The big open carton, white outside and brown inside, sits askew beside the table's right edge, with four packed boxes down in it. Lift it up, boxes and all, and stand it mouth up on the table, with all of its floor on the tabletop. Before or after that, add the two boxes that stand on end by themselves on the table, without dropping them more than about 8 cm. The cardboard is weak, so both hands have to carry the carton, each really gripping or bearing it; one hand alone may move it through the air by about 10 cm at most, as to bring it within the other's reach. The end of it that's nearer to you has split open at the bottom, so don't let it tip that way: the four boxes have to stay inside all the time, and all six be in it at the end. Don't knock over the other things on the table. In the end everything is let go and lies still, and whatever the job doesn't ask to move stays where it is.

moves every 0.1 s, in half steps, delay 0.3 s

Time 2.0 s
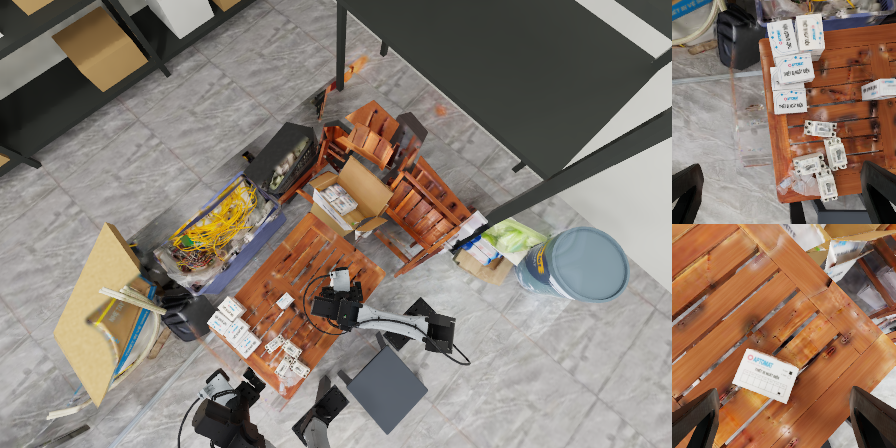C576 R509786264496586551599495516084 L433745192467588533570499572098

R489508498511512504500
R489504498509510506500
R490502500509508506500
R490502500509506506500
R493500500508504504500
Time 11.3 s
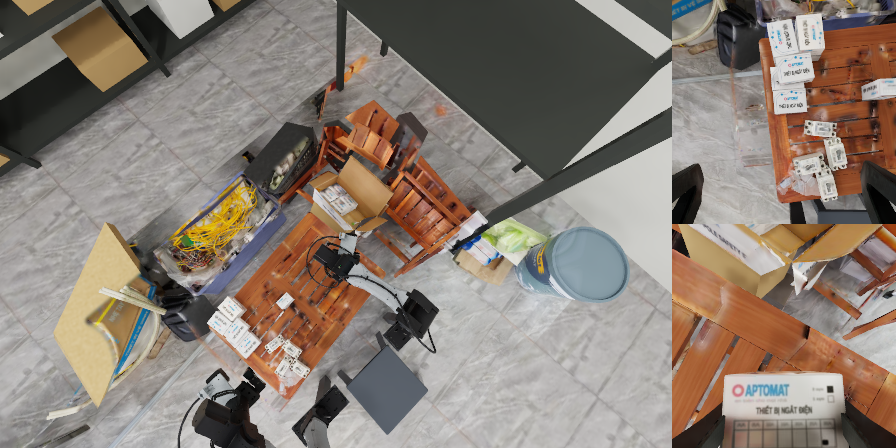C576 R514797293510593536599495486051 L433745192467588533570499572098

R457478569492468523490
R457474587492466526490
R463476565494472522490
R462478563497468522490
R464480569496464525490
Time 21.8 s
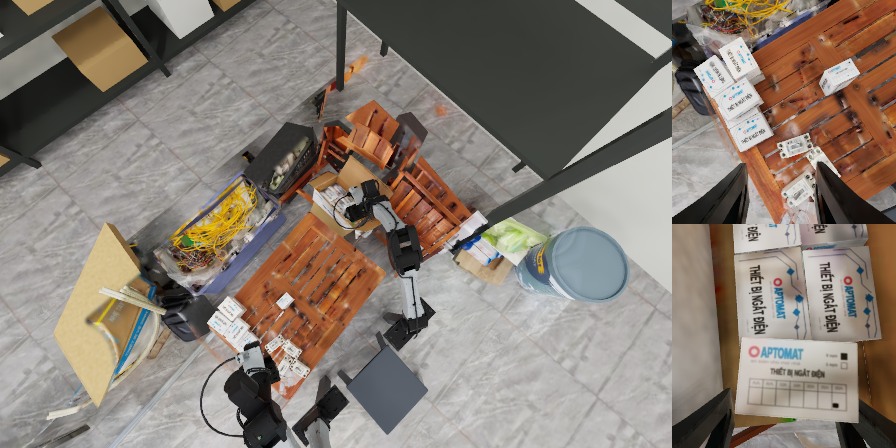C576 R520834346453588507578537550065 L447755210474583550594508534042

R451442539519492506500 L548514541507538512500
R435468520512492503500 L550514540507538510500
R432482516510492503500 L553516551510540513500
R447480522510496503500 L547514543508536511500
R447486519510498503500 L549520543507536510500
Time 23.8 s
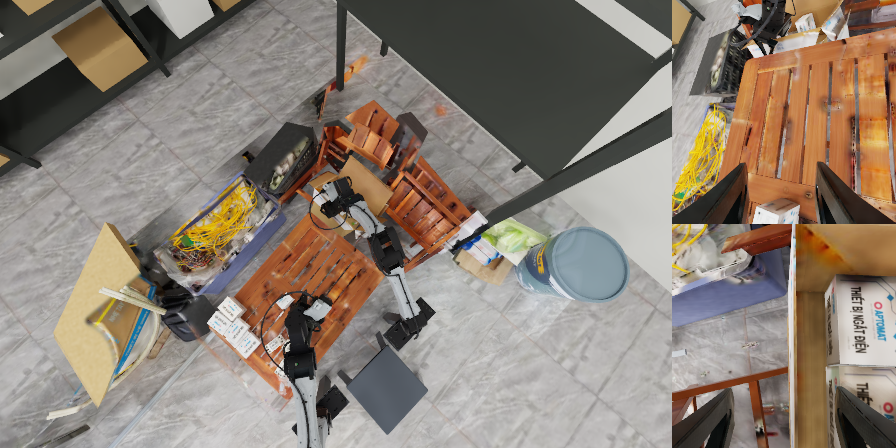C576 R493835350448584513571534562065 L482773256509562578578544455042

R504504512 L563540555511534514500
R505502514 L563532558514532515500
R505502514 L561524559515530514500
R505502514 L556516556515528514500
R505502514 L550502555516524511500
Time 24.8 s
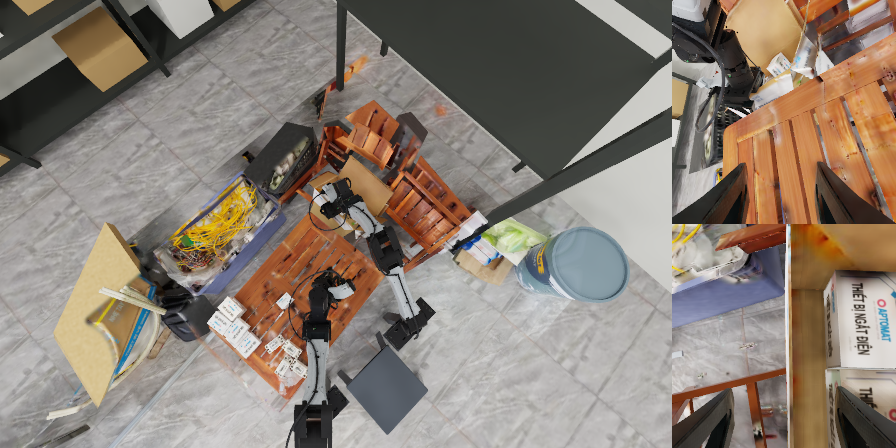C576 R492837351448585514571533562065 L501788276525555580553561441042

R502498506 L529488529510512503500
R502498506 L523482525510510503500
R502496506 L523484525510510503500
R502498506 L525484527511510502500
R504498505 L526486528511512502500
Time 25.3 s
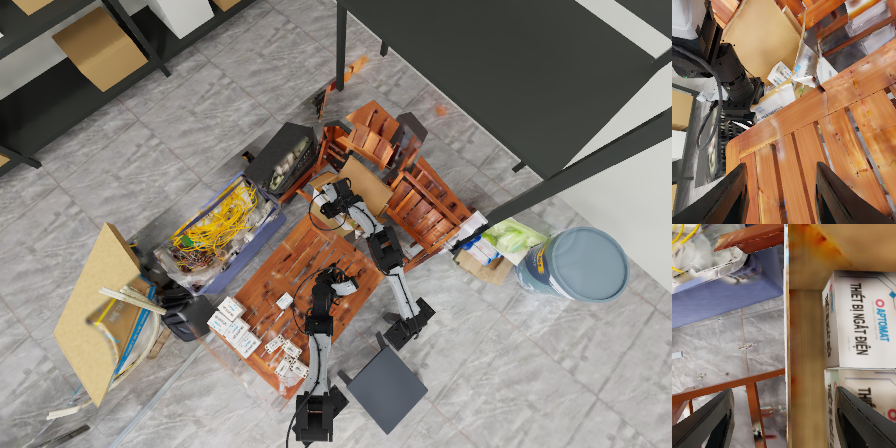C576 R492837351449585514571533562065 L504789280527553580548564441042

R502496506 L523488525508510501500
R504498505 L520484520507508500500
R504498505 L519482519507508500500
R504498505 L518480517507508500500
R504498505 L518480517507508500500
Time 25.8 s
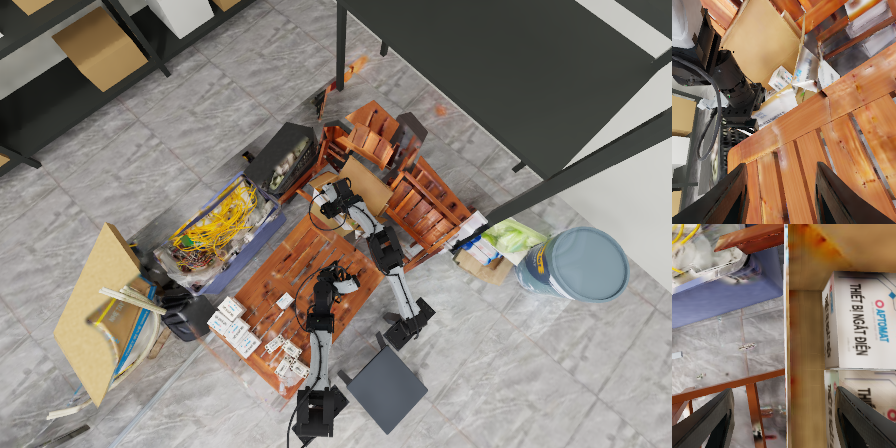C576 R492837351449585514571533562065 L505790282528552581546566441042

R504498505 L516480515507506500500
R504498505 L516482515507506500500
R504498505 L516482515507506500500
R502498503 L516482515507506500500
L516484515506506498500
L516484515506506498500
L511486512504506499500
L510488510504504499500
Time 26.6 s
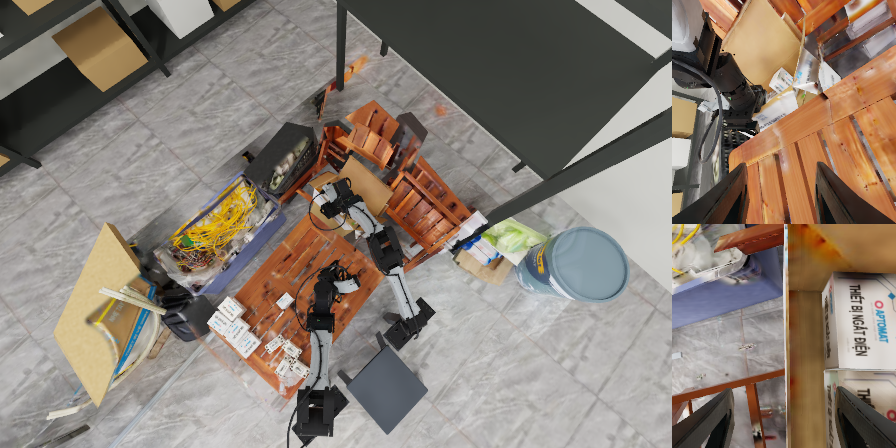C576 R492837351449585515571533562065 L506790283529551581545567441042

L510488510
L509490508
L509490508
L509490508
L509490508
L509490508
L509492508
L508492507
L508492507
L508492507
L508492507
L508492507
L508492507
R498498501500500500460 L508492507
R498498501500500500460 L506494505
R498498501500500500460 L504496502
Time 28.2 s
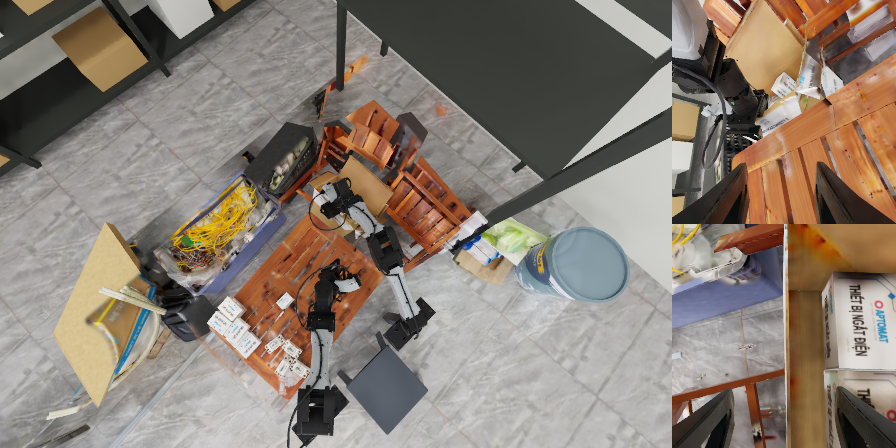C576 R492837351449585515571533562065 L507789284530550581545568442042

R498498501500500500474
R497498500498500501489
R497498500
hold
hold
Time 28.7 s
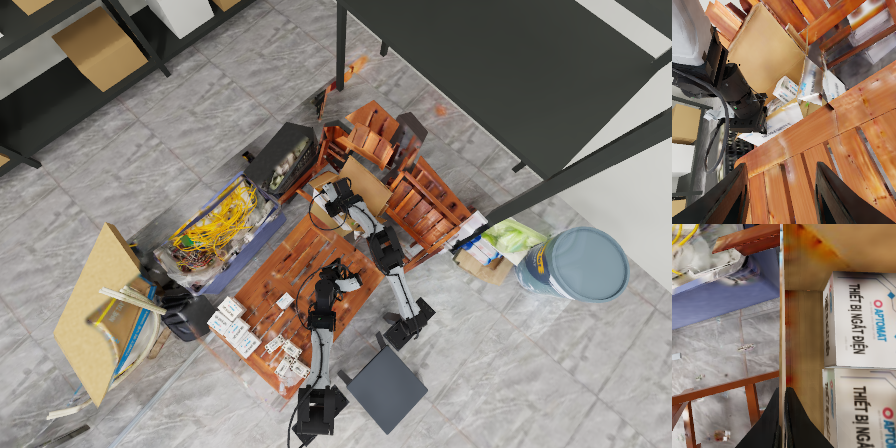C576 R493837351449585515572533561003 L507788284531549581545568442042

R497488500502498499498
R499476498
R500458500506496495498 L506504508
R501440502510494493498 L514510515
R506416498514492489498 L526518525
R508394497519490486498 L533524531
R508384494526488485498 L538530541498498501500
R506374495532486486498 L541536549
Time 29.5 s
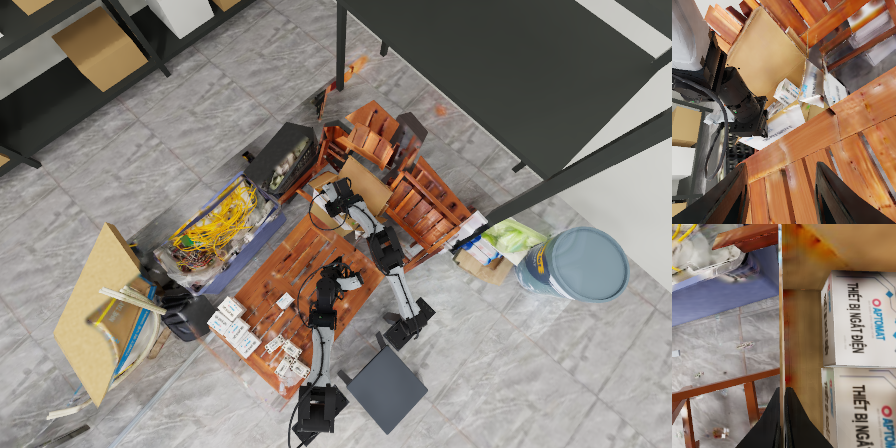C576 R493836350450586514572532562003 L509788286532549581544568442042

R503378500534486489498 L543538555497494500500
R499378508535486494498 L545540554497492500500
R496380515535488497498 L536532548497490500500
R495380521533490498498 L536532548499490498500
R492382523534490499498 L535532551499490498500
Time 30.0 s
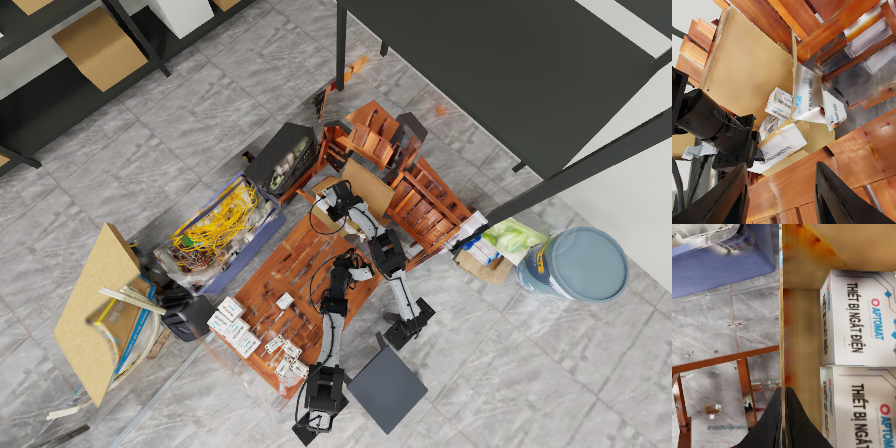C576 R497833344459591511571524566003 L521795296535549580541569440042

R491384524533492501498 L523530538497490500500
R489398523531492502498 L521532532496490501500
R489406523530494503498 L518528531496490501500
R488410524528494504498 L513524528496490498500
R488412524528494504498 L511528522494490499500
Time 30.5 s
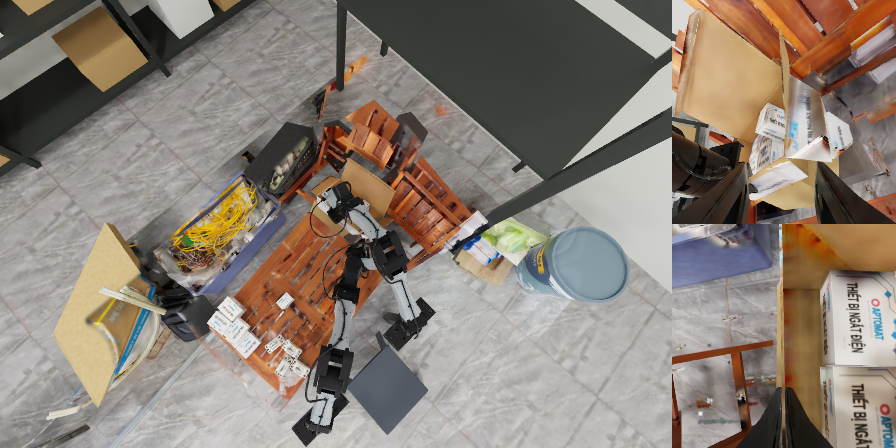C576 R499831342462592512570520569003 L531800305535548580541570441042

R486412528531494505498 L507528520494490499500
R486414525529494506498 L504522515496490501500
R489420523528494504498 L500520510494492499500
R488424521527494503498 L498518507494492499500
R490426520524496502498 L495516506494492499500
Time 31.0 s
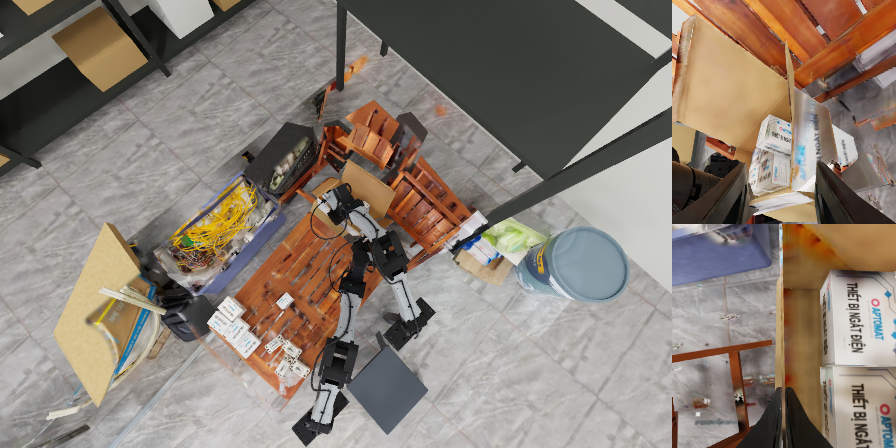C576 R499833342462592513570519569003 L536803311534548581541570442042

R490432520524496502498 L492516503496492501500
R490436517524496502498 L493516500496492501500
R492440516523496501498 L492516499496494501500
R494438515520496500498 L490516500494494499500
R492438516520496500498 L490516500494494499500
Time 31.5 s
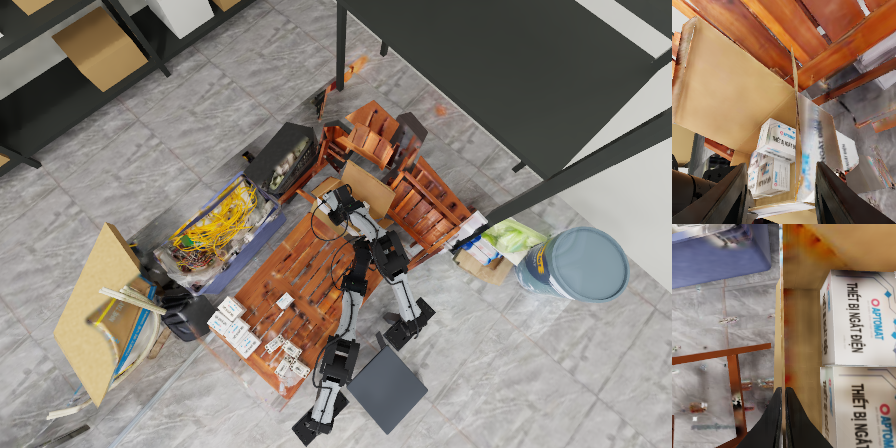C576 R499834342461591515569518570003 L537804312533548581542570442042

R492436516520496500498 L490516500494494499500
R494436515520496500498 L490516500494494499500
R492436516520496500498 L490514500494494499500
R492436516519496499498 L490512500497494500500
R492436516519496499498 L490510500497494500500
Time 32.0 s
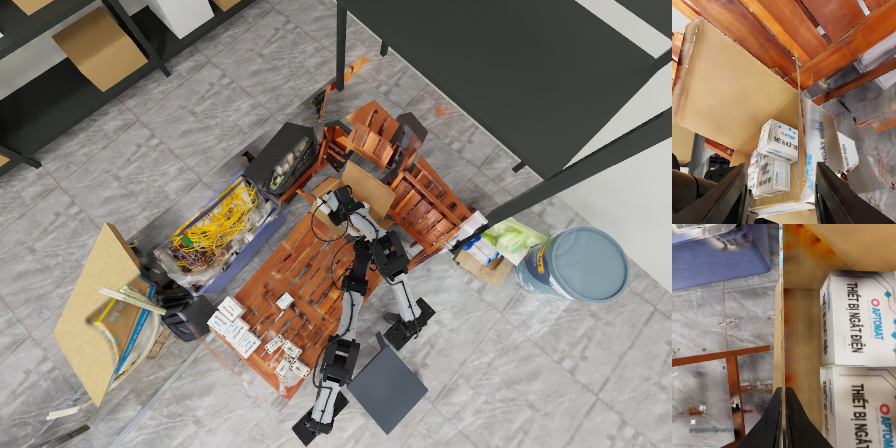C576 R499834342460590516569518570003 L537804312533548581542570442042

R492436516519496499498 L490510500497494500500
R492436516519496499498 L491508502
R492436516519496499498 L491508502
R492436516520496500498 L491508502
R492436516519496499498 L491508502
R494438515517496500498 L491508502
R492436516518496501498 L493508500
R492436516518496501498 L494506499
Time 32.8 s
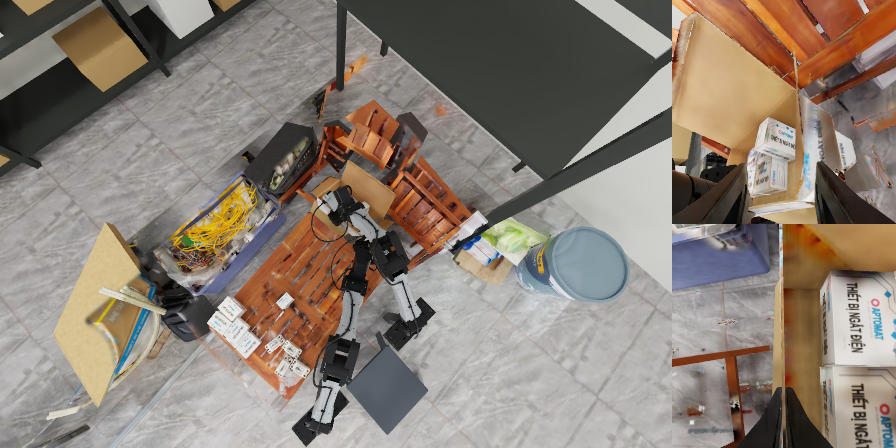C576 R499834342461590517569517570003 L537805312533549581543569441042

R494438515517496500498 L494504499
R494438515517496500498 L497502500
R492436516518496501498 L497502500
R492436516518496501498
R494438515518496501498 L497502500
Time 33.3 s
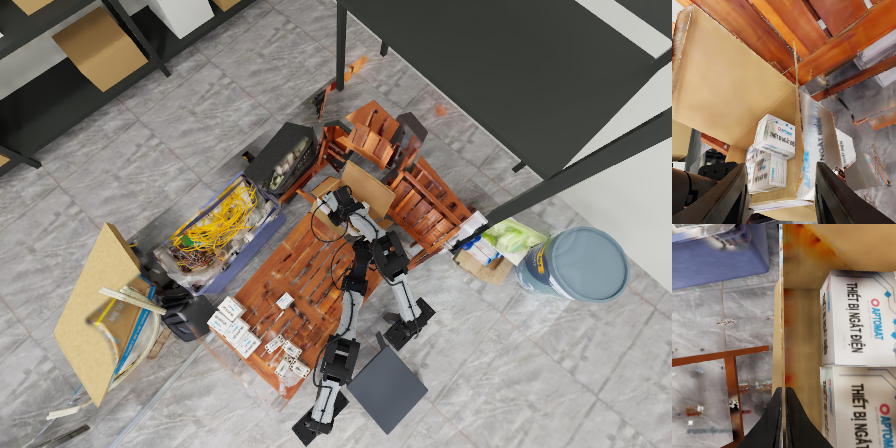C576 R499834342461590517569517570003 L537806312531549581544568442042

R494438515517496502498
R494438515516496501498
R492436516516496501498
R493436518517496502498
R492436516517496502498
R492436516516496501498
R492436516516496501498
R492436516517496502498
R492436516517496502498
R492436516516496501498
R492436516516496501498
R492436516517496502498
R492436516517496502498
R492436516516496501498
R492428516516496501498
R492418516517496502498
R491410519517496502498
R491406519517496502498
R488410524520496503498
R486412528521496505498
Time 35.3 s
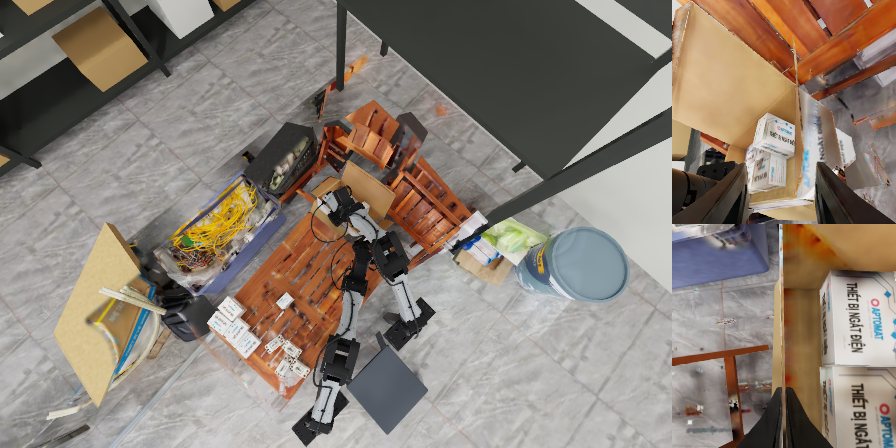C576 R499834341461591516569517570003 L536806312531549581544568442042

R484414529521496505498
R484414529522496506498
R484414529522496506498
R484414529522496506498
R484414529521496505498
R484414529521496505498
R484414529522496506498
R484414529522496506498
R484414529522496506498
R484414529522496506498
R484414529522496506498
R484414529522496506498
R484414529522496506498
R484418529521496505498
R487428527519498506498
R489448523514498505498
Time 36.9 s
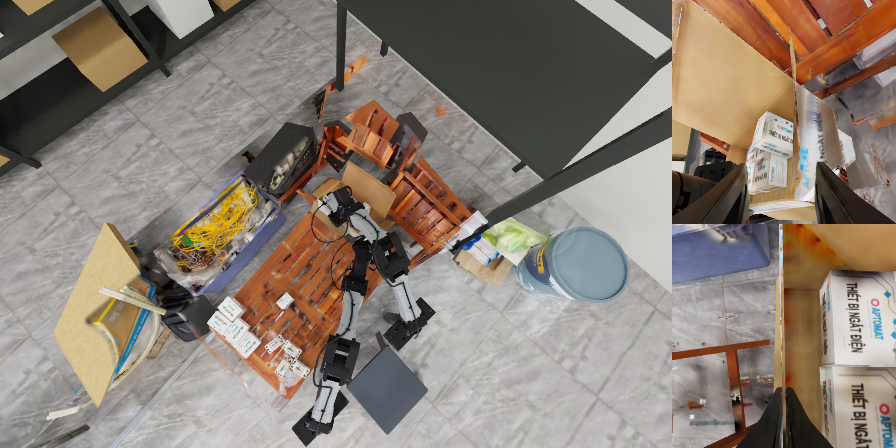C576 R500832340462591515569517570003 L536806312531549581544568442042

R491466519510500503498
R493472518510500503498
R493472518508500504498
R493472518508500504498
R492472516508500504498
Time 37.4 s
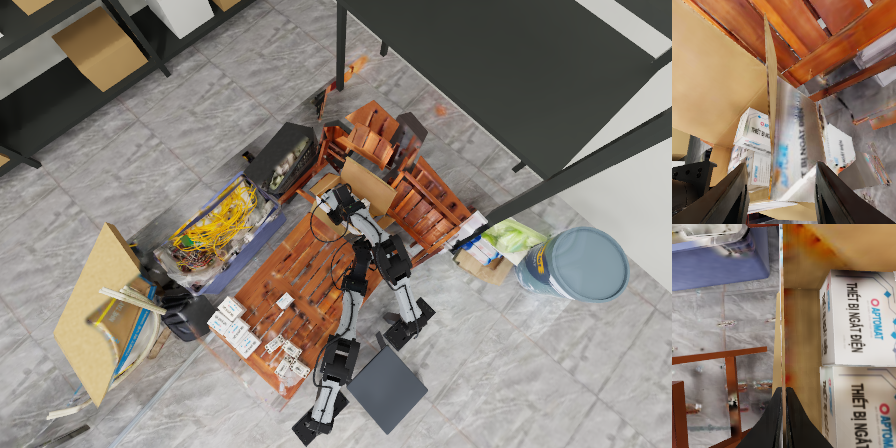C576 R499826342461590519568514572003 L536806312531549581544568442042

R492472516508500504498
R492472516508500504498
R492472516508500504498
R492472516508500504498
R492474516507500502498
R494474515507500502498
R495478514507500502498
R498486507
R498492504
R499492506
R498492504
R498492504 L506490511
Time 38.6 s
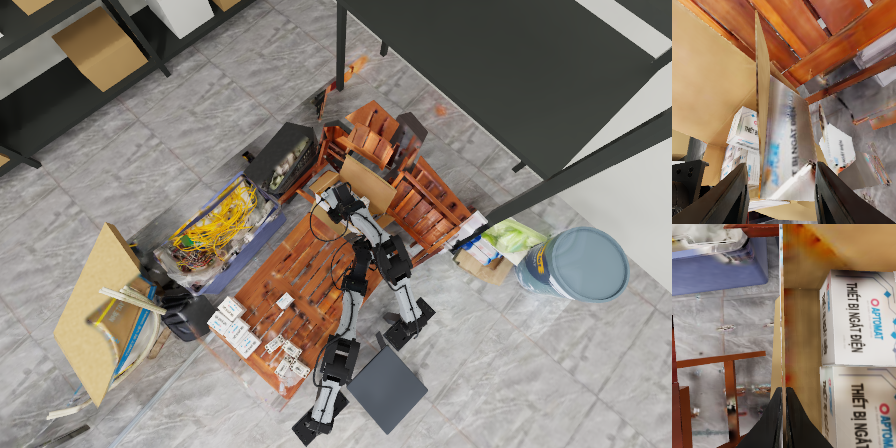C576 R498823343460589521568513572003 L536806312531550581544568442042

R498492504 L511478522
R498492504 L520476540500500500500
R498492504 L526482545
R498492504 L528494541
R498494504 L527504530
R498496504 L527506523
R500498503 L524502519
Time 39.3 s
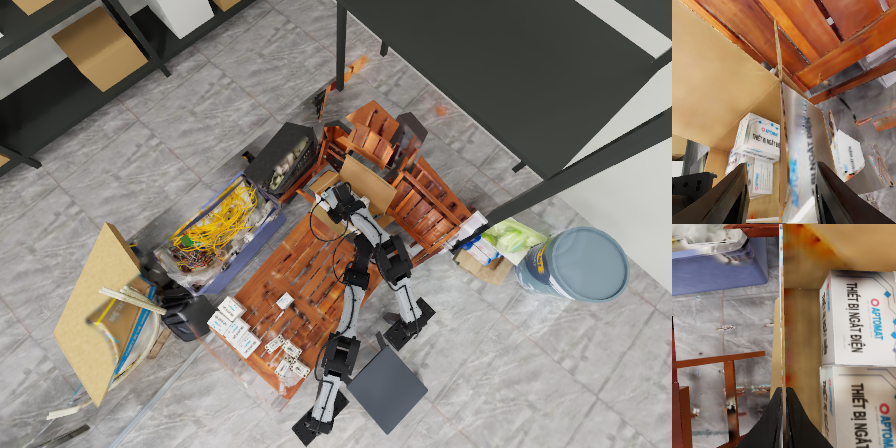C576 R498823343461589522568512572003 L538804318530551580544567440042

L523498518
L522498516
L521500515
L521500515
L520500513
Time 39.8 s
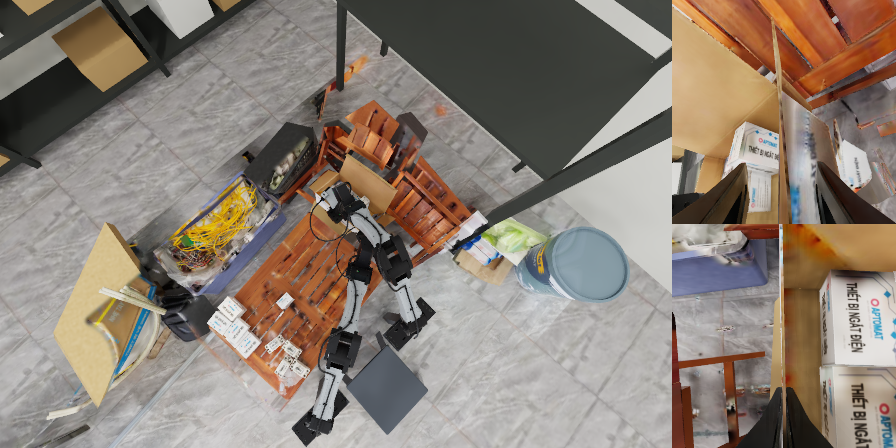C576 R498823343460589522568512572003 L540806322530552580544567440042

L519498509
L515496504
L516494501
L516494501
L514494502
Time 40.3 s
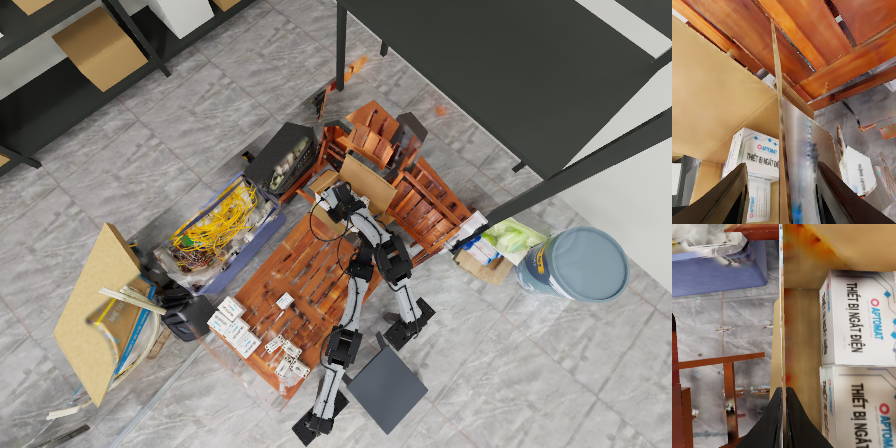C576 R498823344460589522568512573003 L541807325530552580544567440042

L514494502
L513494500
L514496499
L514496499
L513496500
L514496499
L513496500
L510496500
L508496501
L507496502
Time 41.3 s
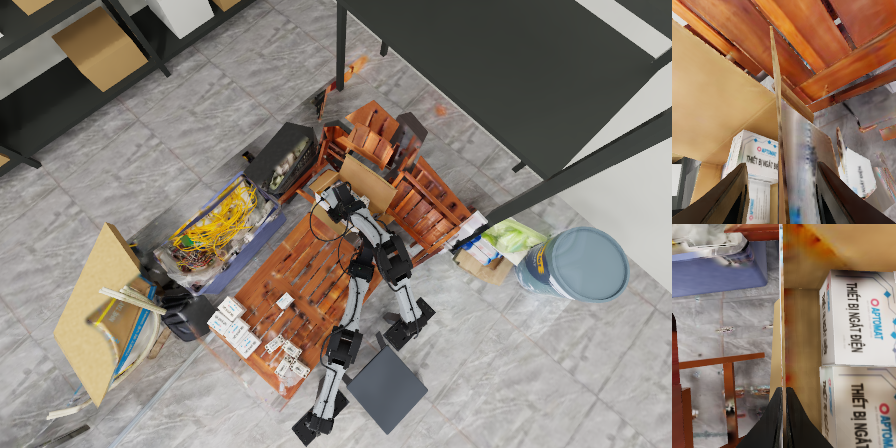C576 R498823344460589522568512573003 L542807325530551580544567440042

L507496502
L507496502
L507498502
L507498500
L507500500
L507500500
L506500498
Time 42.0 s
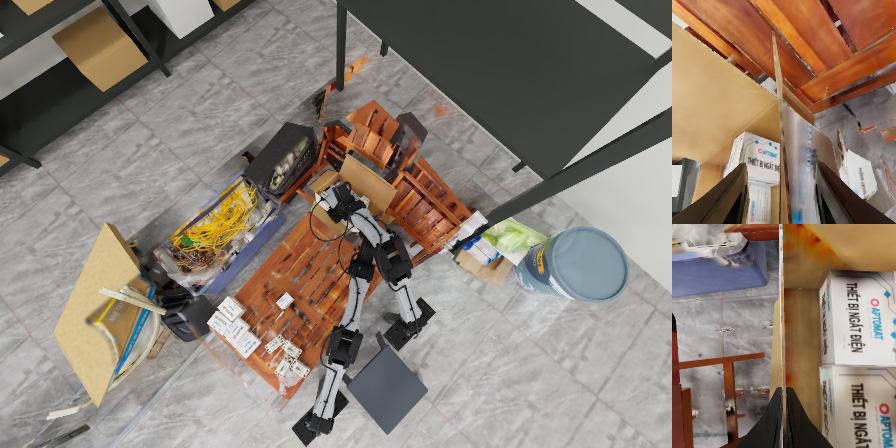C576 R498823344460589522568512573003 L542807325531551580544568441042

L504500499
L504500499
L504500499
L504500499502500499460
L504500499502500499460
L504500499500500500482
L504500499500500500495
L504500499500500500495
L504500499500500500495
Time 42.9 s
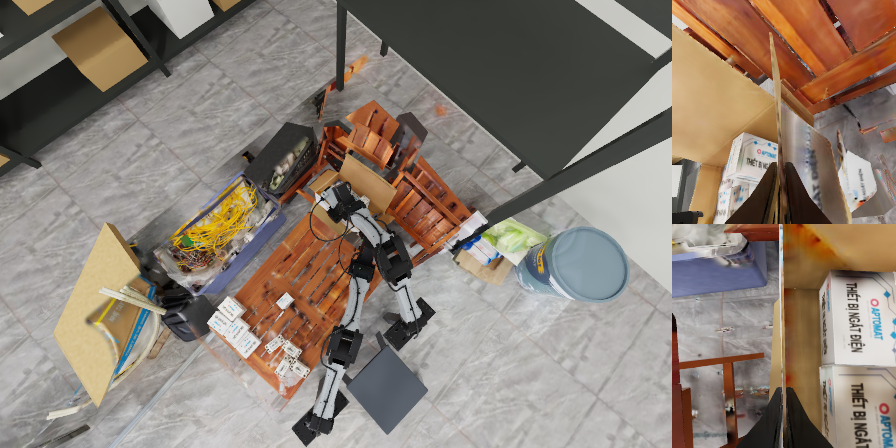C576 R498822344460589523568512573003 L543807325531551580544567441005

L504500499
L504498499
L504498499
L504500499
L504500499
hold
hold
hold
L504500499
hold
L504500499
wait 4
R502490493502500499498 L505490494503500500495
R505482486504498499498 L506484485
R508464474507498500498 L510470473507498500495
R513454460507498500498 L513458458507498500495
R513436448510498500498 L514440445509498498495
R509426438514496499498 L510430440512496499495
R503424423513492498498 L503426430510492497495
R496430411512488496498 L499428421509490496495
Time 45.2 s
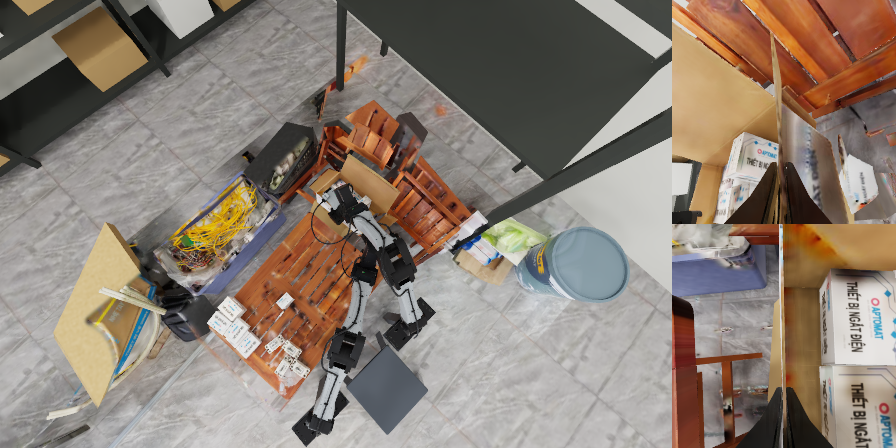C576 R500817341460588526567509574003 L545803322529547584544571445005

R489448404508486497498 L492442422505488494495
R486466404504486495498 L488456424502486493495
R486486418500488493498 L490472436498490491495
R485498416498488491498 L484480435497490490495
R482502411500488493498 L483484430497490490495
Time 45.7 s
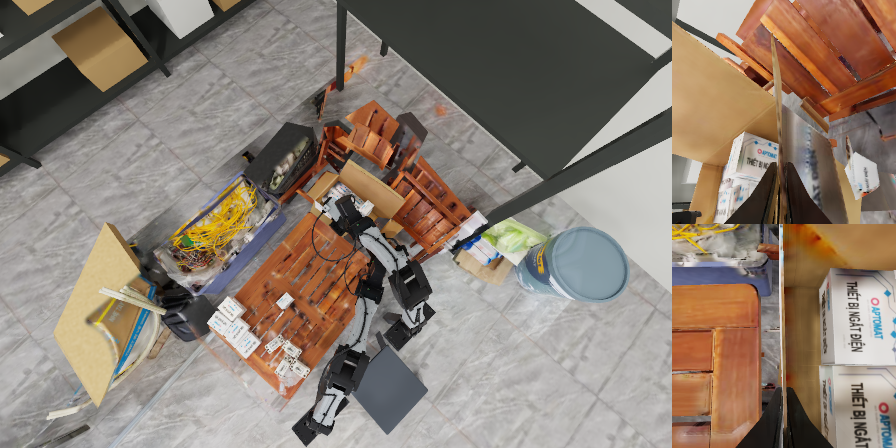C576 R500800328457584533562501578003 L546788310523538590546577456005

R486506418500488493498 L486488434496490491495
R482508416500488493498 L481490434497490492495
R480510415500488493498 L477492432498490491495
R482514421500490493498 L478496437498492491495
R479516421498490494498 L475498436497492492495
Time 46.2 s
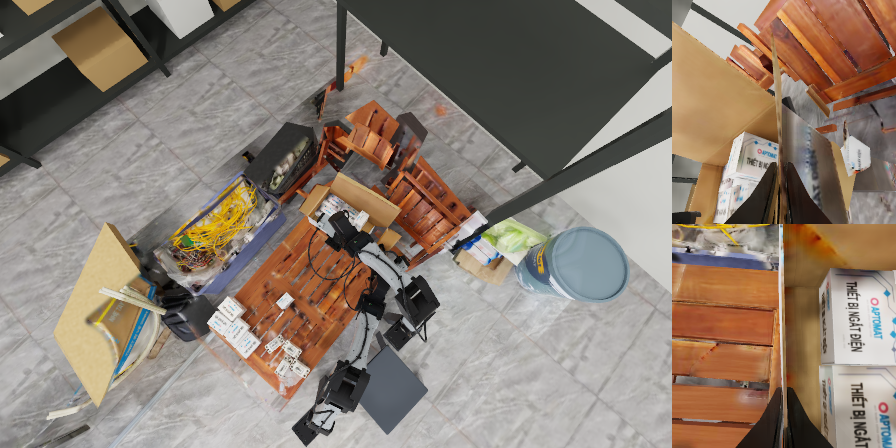C576 R496795312456584530554498584003 L544784299514536592551577462005

R478520417497490492498 L474500432497492492495
R480522423497490492498 L475502436497492492495
R479522421500490493498 L474502435498492491495
R480524420498490491498 L474504432498492491495
R482524426497492492498 L475506436497494492495
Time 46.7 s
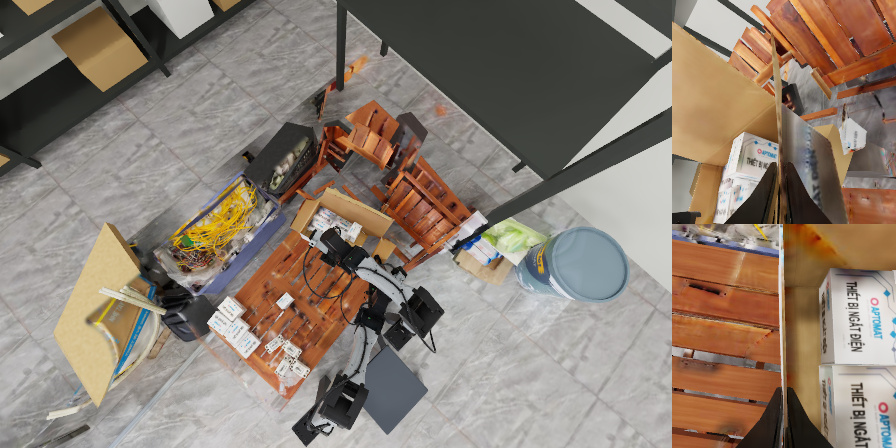C576 R490794297454585527546497589003 L539782289506535594555577468005

R478524424498490494498 L472506436497492492495
R482528421498490491498 L473508433497494492495
R484528428498492491498 L475508436498494491495
R484546435498492491498 L476522441498494494495
R489562441498494491498 L481534444498496494495
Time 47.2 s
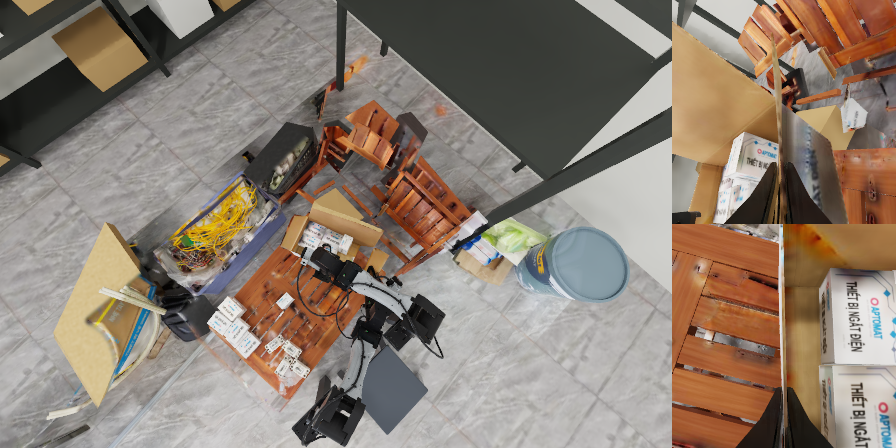C576 R484794283452585523538496593003 L533781279498534594559576473005

R494568452497496490498 L486538451
R502574469496500488498 L493542463498502494495
R507580482496502488498 L499546471498504494495
R510588487496502488498 L502554476495504494495
R512588489495502486498 L503550480495504494495
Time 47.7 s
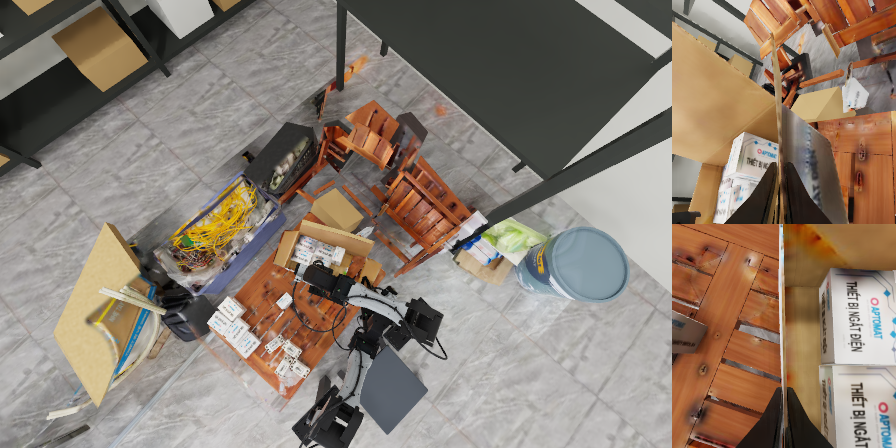C576 R479797271450584520531495595003 L528785270491533594560577478005

R511584492495500484498 L501546482495504494495
R511578492496500485498 L501540482495504494495
R511576492496502485498 L502540483495504494495
R512576493496502485498 L502540483495504494495
R512574493496502485498 L504538482495504494495
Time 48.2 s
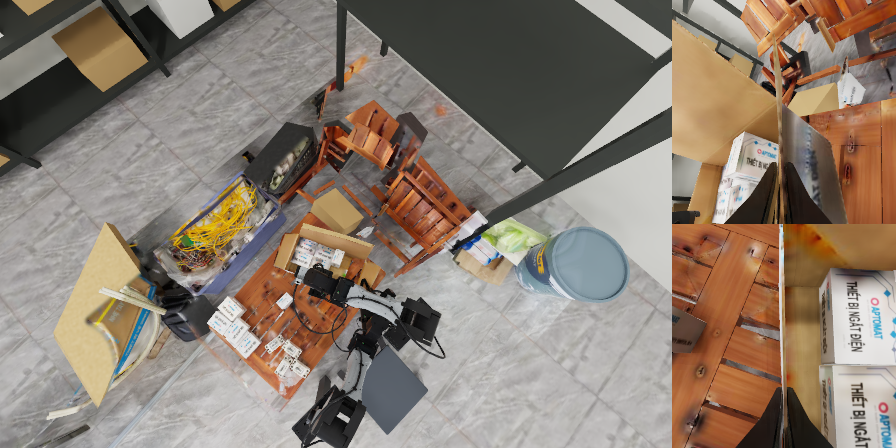C576 R479802270450584520531496595003 L528790269491532594560577479005

R512572493496502485498 L504538482495504494495
R512572493496502485498 L504536482495506494495
R512566493495502486498 L504532482495506494495
R514564492495502486498 L506530481494506495495
R514564492495502486498 L506530481494506495495
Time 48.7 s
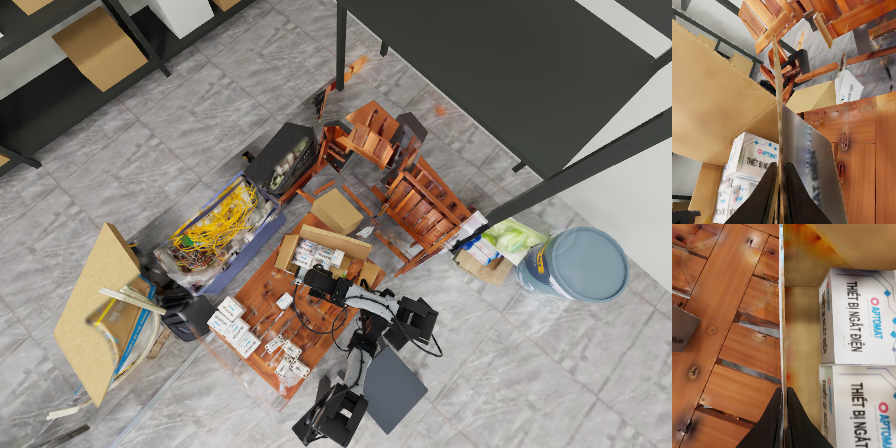C576 R479806270450584520531495595003 L528793269490532594560577480005

R514564492495502486498 L506528481494506495495
R514564492495502486498 L506528481494506495495
R514564492495502486498 L506528481492506493495
R514564492495502486498 L506528481492506493495
R514564492495502486498 L506528481494506495495
R514564492495502486498 L506528481494506495495
R514564492495502486498 L506528481492506493495
R514564492495502486498 L506528481492506493495
R514564492495502486498 L506528481494506495495
R514564492495502486498 L506528481494506495495
R514564492495502486498 L506528481492506493495
R514564492495502486498 L506528481492506493495
R514564492495502486498 L506528481494506495495
R514564492495502486498 L506528481494506495495
R514564492495502486498 L506528481492506493495
R514564492495502486498 L506528481492506493495
R514564492495502486498 L506528481494506495495
R514564492495502486498 L506528481494506495495
R514564492495502486498 L506528481492506493495
R514564492495502486498 L506528481492506493495
R514564492495502486498 L506528481492506493495
R514564492495502486498 L506528481492506493495
R509534496497502492540 L503516490498504497540
R502506499499500498540 L502502499500500500540
R508506494496500495540 L498492507502498503530
R511526492493498490540 L486482511505496506506
R519554489491500484533 L482480513505496506500
